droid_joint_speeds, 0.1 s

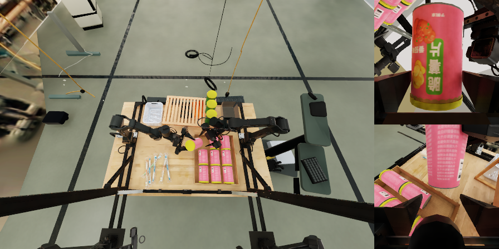R joints -6 74 50 -24 -22 -30, -31 -109 165, -31 65 -70, 85 51 10, 79. L joints -2 101 46 55 19 36, -77 -27 223, -37 -93 0, 75 -29 59, 69. Camera -287 -8 1014, 40 2 -91, 1 -100 -1

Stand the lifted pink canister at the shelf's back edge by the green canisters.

[0.23, 0.32, 0.44, -0.57, 0.12, -0.51, 0.00, -0.23, -0.33, -0.18, -0.22, -0.82, -0.47, 0.27]
